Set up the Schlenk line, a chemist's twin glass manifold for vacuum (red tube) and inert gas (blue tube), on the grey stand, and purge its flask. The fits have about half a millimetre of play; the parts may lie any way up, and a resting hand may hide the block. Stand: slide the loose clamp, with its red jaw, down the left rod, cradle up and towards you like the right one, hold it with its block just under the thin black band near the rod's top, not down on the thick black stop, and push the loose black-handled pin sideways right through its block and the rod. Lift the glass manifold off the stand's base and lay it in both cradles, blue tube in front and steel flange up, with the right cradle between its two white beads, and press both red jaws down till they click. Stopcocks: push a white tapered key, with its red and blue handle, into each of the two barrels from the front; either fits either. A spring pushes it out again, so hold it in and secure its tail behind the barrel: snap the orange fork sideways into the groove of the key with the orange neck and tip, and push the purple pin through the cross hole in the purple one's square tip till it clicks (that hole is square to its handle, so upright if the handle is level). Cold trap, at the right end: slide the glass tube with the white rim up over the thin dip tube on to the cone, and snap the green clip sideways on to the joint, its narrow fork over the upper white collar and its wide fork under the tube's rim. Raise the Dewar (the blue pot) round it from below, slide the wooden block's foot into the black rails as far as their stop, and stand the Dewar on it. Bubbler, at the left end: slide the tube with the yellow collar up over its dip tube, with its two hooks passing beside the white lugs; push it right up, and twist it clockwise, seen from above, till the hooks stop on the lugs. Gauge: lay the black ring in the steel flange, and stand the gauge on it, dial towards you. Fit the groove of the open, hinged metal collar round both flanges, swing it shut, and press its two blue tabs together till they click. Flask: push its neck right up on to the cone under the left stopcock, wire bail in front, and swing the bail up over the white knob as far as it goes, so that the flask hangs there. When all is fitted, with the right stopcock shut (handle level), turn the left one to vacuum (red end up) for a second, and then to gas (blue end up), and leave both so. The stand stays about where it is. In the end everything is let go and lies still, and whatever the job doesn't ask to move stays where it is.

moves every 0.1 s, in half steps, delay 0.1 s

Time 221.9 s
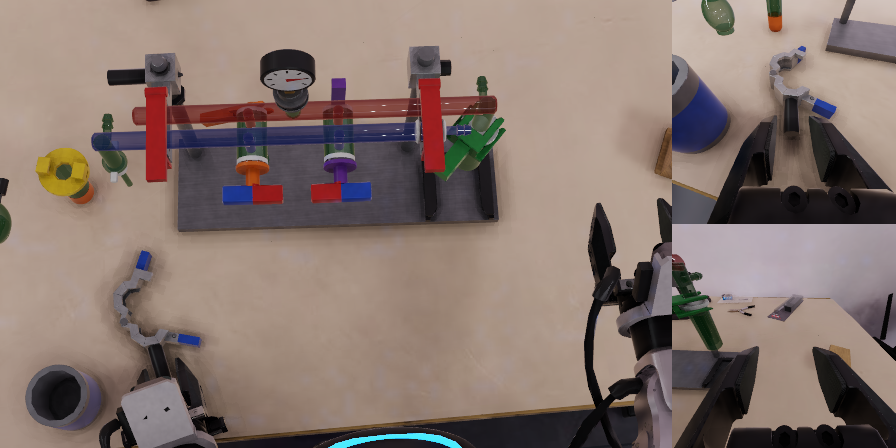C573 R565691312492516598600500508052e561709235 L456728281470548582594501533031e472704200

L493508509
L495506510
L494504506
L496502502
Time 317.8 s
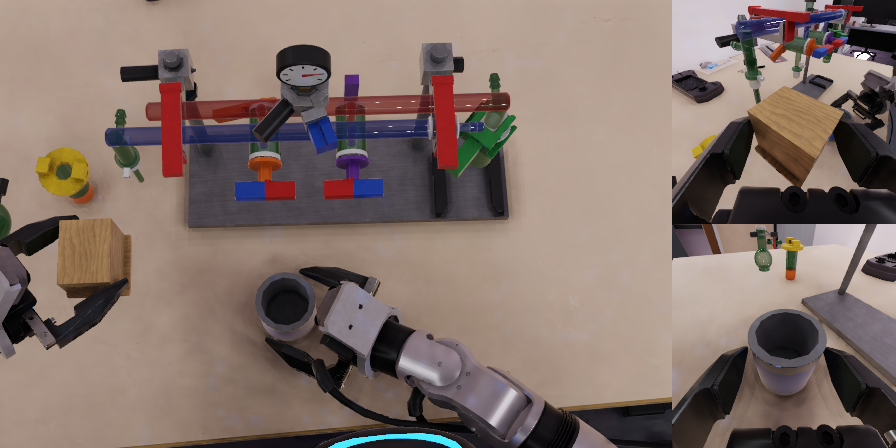C573 R486723295415534541544500590073e561706249 L450690301574526562565499424071e429679229

R496508502
R498504500
hold
hold
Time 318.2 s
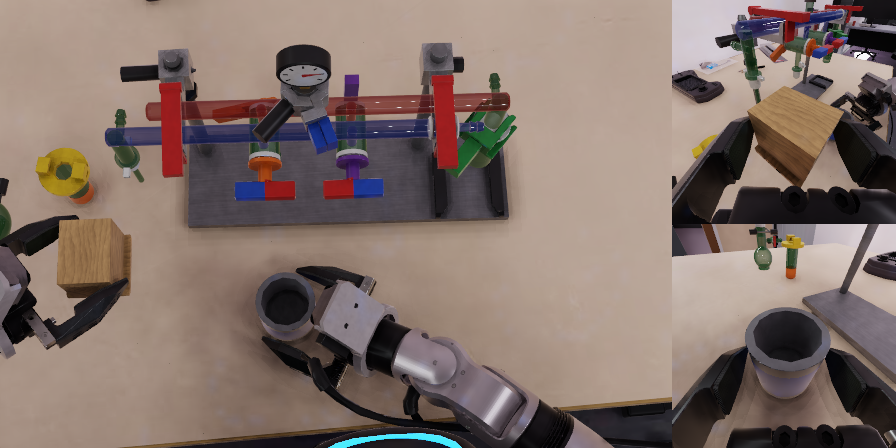C573 R486724295416535541543500590073e561706249 L450690301574526562565499424071e429679229

R500502500500500500460
R500502500500500500460
R500500500500500500460
R500500500500500500460
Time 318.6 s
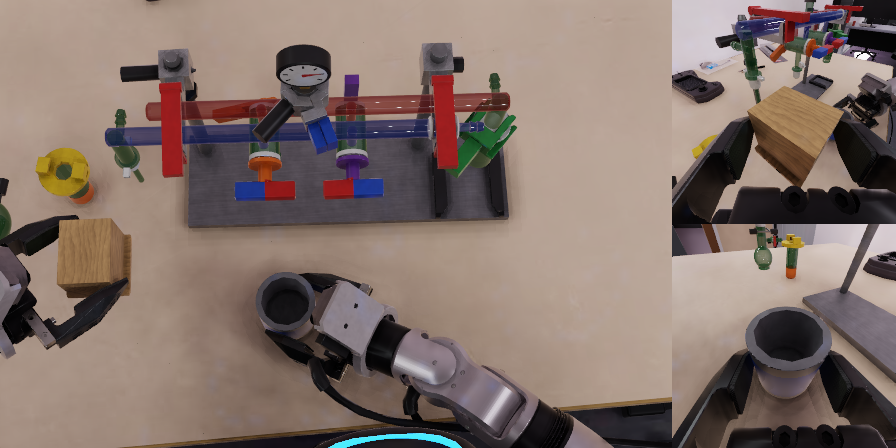C573 R486724295416534541543500590058e561706249 L450690301574526562565499424071e429679229

R500500500500500500460
R500500500500500500460
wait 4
R500484500
R500468500
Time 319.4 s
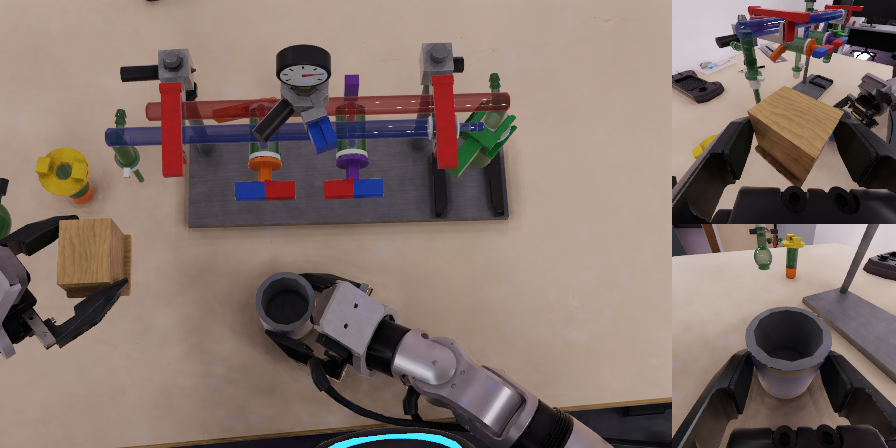C573 R486724295416535541543499590058e561706249 L450690301574526562565499424071e429679229

R500444500
R500430502
R500452500
R500476498
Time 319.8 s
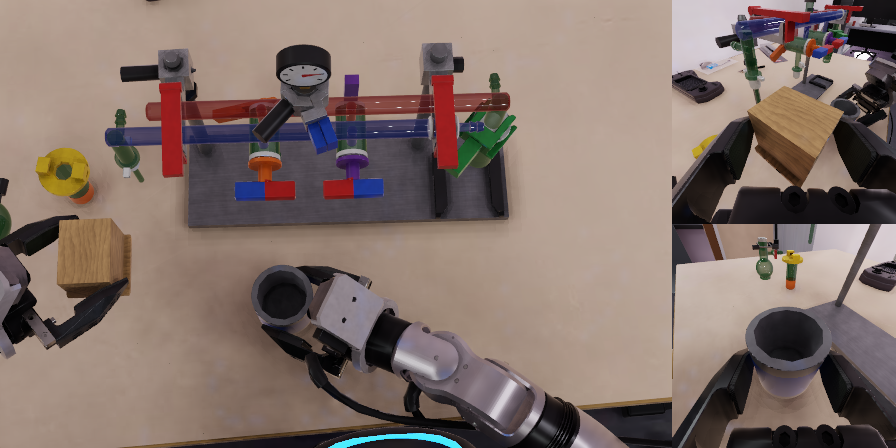C573 R485715295415535541543499590058e561705251 L450690301574526562565499424071e429679229

R502494500
R502494502
R502494502
R500494502
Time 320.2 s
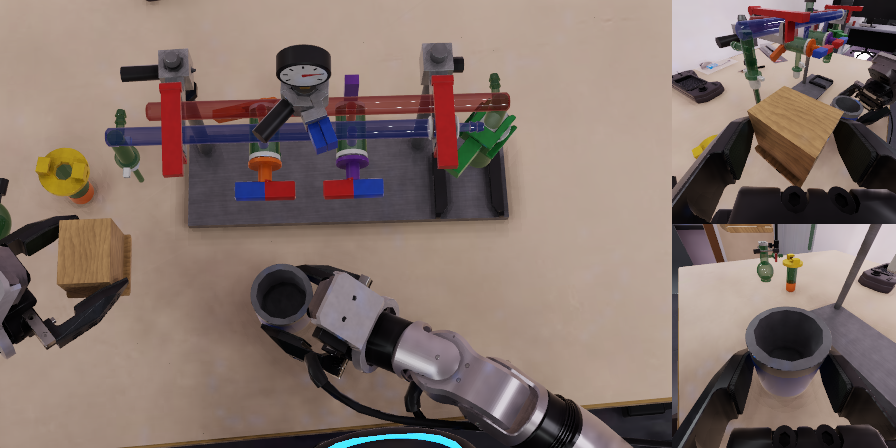C573 R486715295416535541543499590058e561705252 L450690301574526562565499424071e429679229

R500494502
R500496500
hold
hold
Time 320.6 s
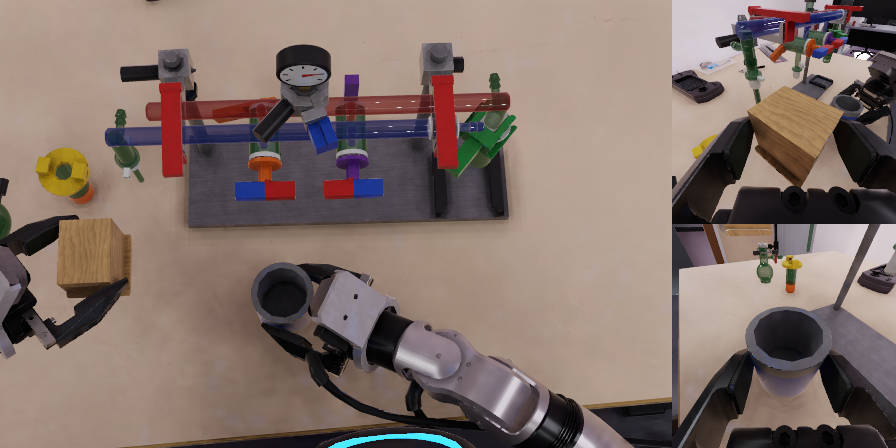C573 R486715295415535541543500590058e561705252 L450690301574526562565499424071e429679229

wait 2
R519500510500502502490
R537498519502504504490
R568500533502508504490
R589500541504508504490
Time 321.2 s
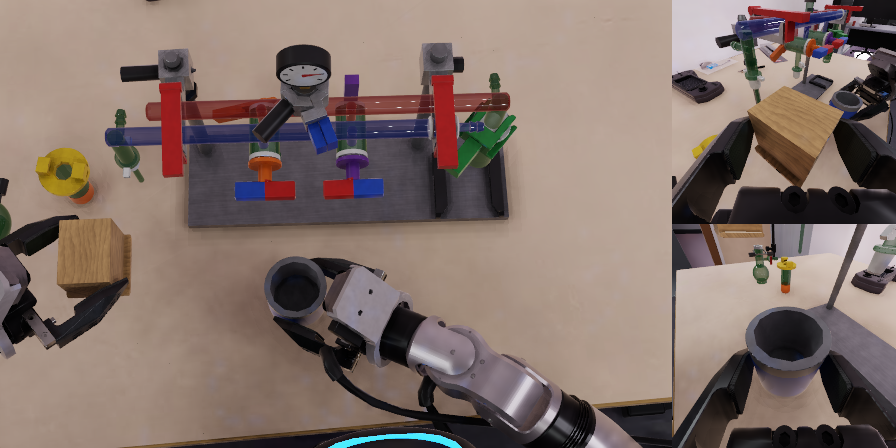C573 R490714297416533542544499590058e564704251 L450690301574526562565499424071e429679229

R599500546504506502490
R595498544504504504490
R597500544
R605506544500504500490
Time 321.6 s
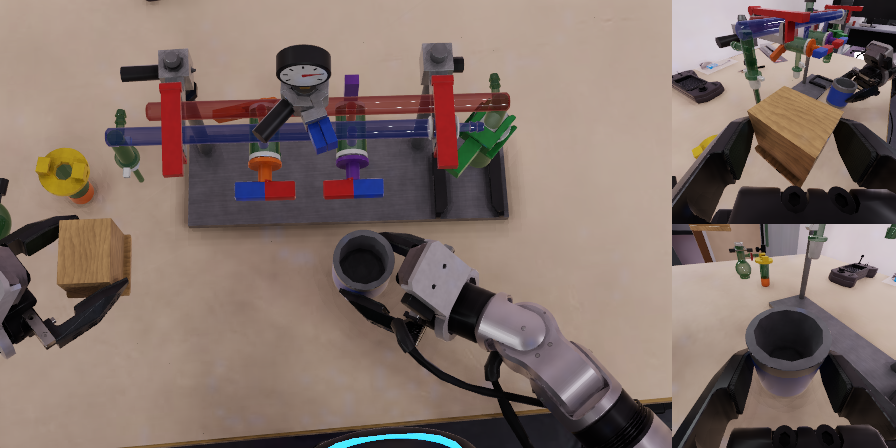C573 R508715305416531545547498588058e573699247 L450690301574526562565499424071e429679229

R607508545
R603512540498502498490
R591512535496502498490
R584512531494502498490
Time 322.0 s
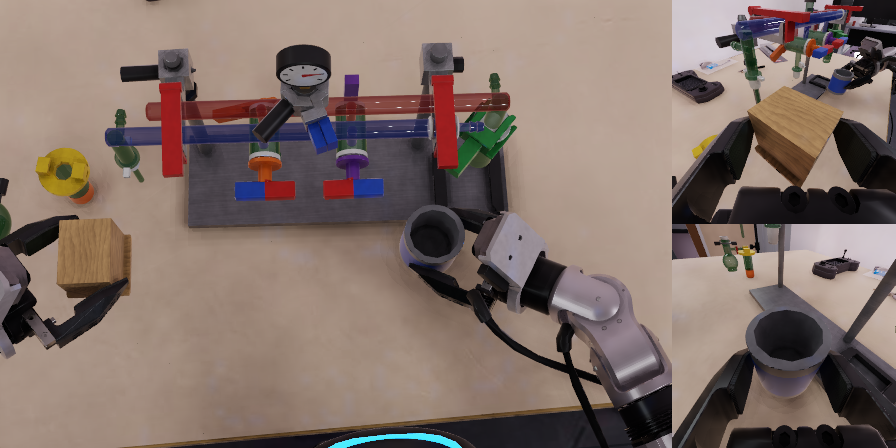C573 R525717311417533545547499588058e576696247 L450690301574526562565499424071e429679229

R558506523
R539504515
R521500508
R513498507
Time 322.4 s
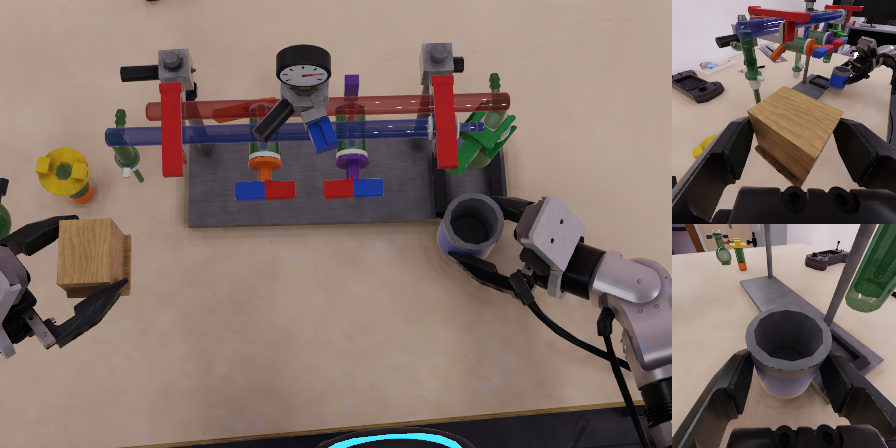C573 R532718313417534544547500588058e577694249 L450690301574526562565499424071e429679229

R509496507
R509496507
R510498505
R510498505
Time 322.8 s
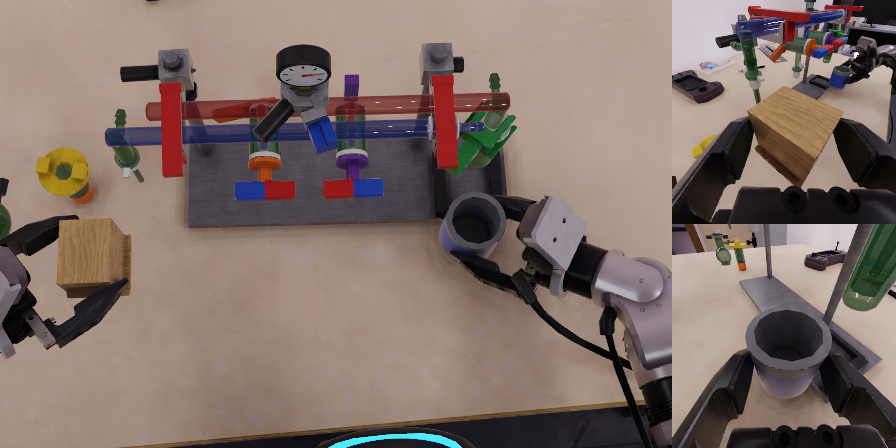C573 R532718314417534544547500588058e577694249 L450690301574526562565499424071e429679229

R508498505
R504498502
hold
hold
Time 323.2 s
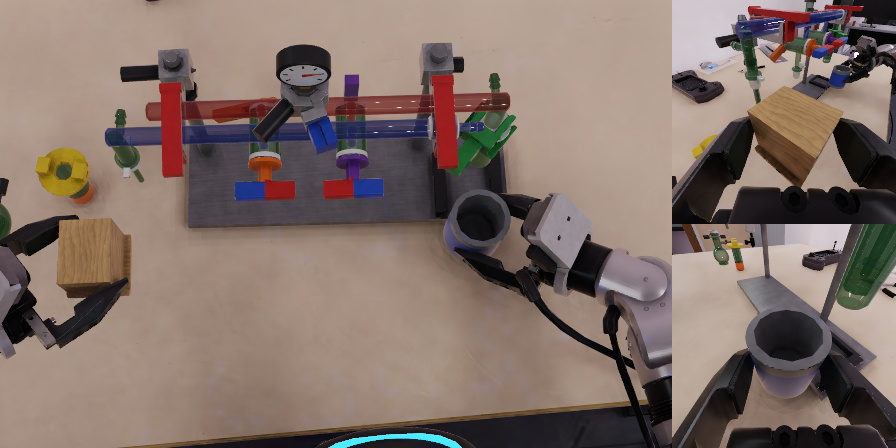C573 R533718314417534545548500588058e577694249 L450690301574526562565499424071e429679229

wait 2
R500500520500498498490
R499500542
R500508554
R500520550
R504516552496500496490
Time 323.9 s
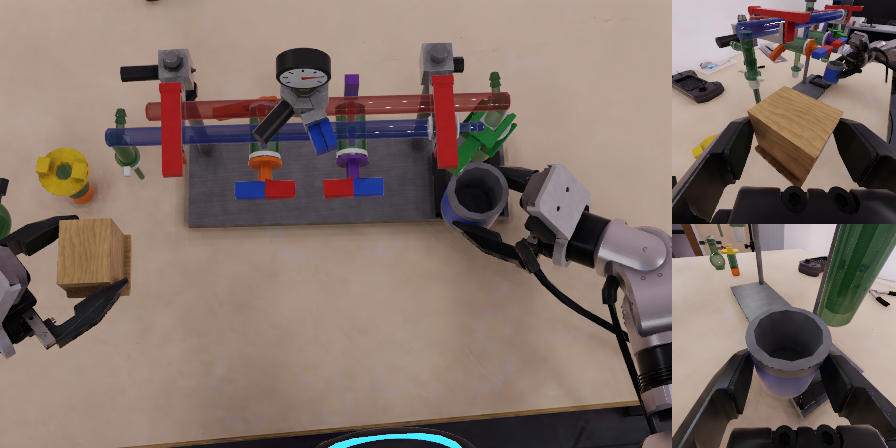C573 R532717322416533543546501589058e573693257 L450690301574526562565499424071e429679229

R504500556
R500482530
R501462512
R498452496
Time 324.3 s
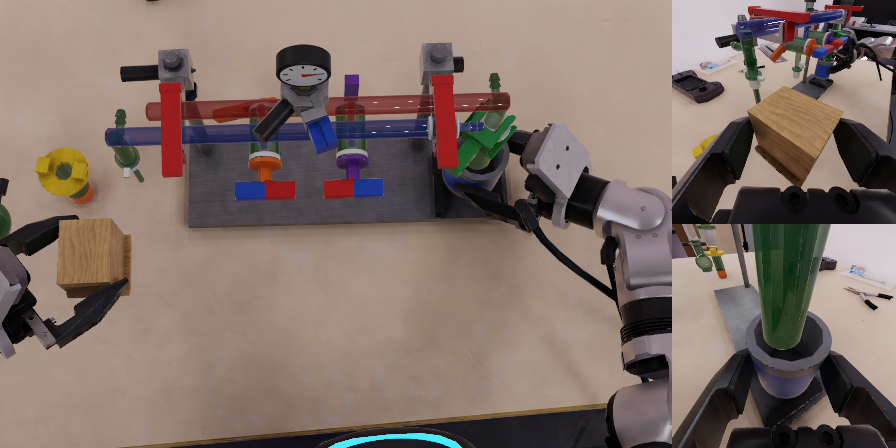C573 R534714330417534545547499588058e569690264 L450690301574526562565499424071e429679229

R492440497
R492458497
R492480499
R494492500
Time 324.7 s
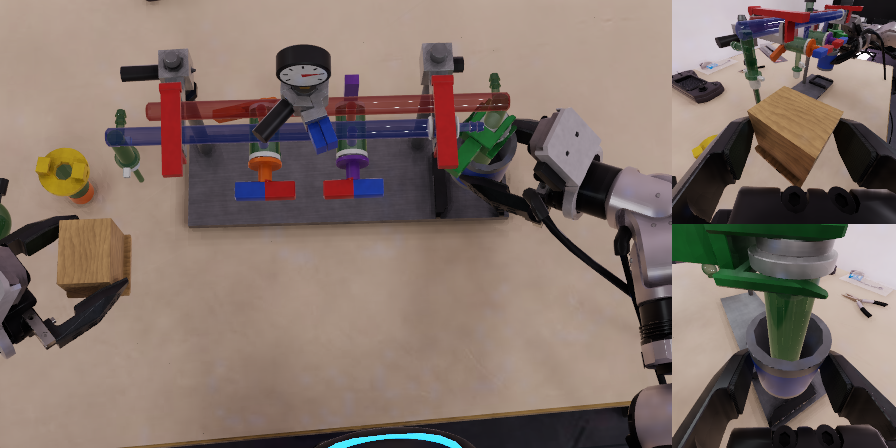C573 R533707329417535544547500588058e572688264 L450690301574526562565499424071e429679229

R496496502
R496494502
R498496502
hold
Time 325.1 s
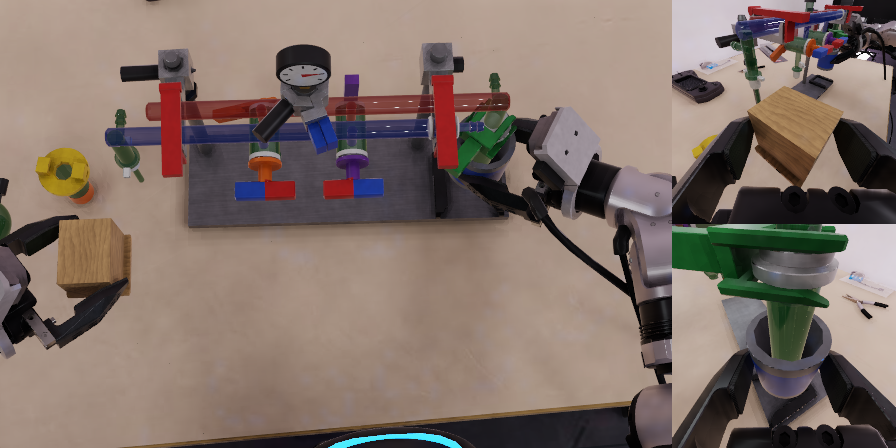C573 R533706329417535544546500589058e572687264 L450690301574526562565499424071e429679229

hold
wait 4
L528508502
L556516504
L588526505498502498490
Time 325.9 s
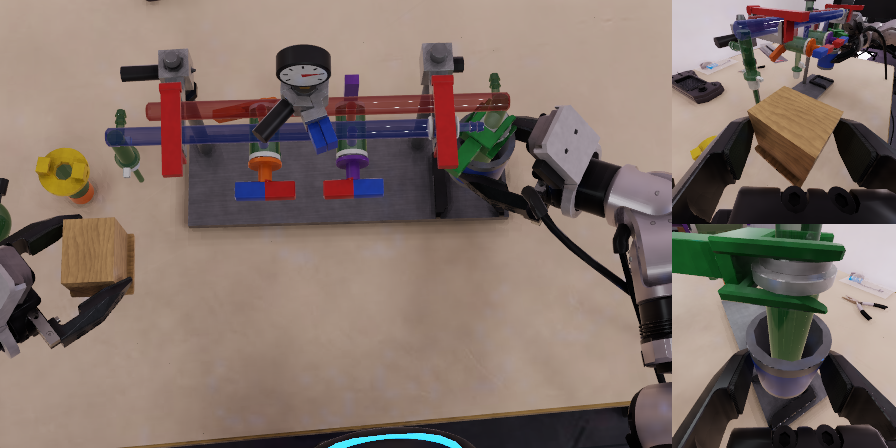C573 R533706330417535544546500589058e572687264 L452690301574526563565500424071e430680229

L604532506
L618538507
L624540508
L628544508
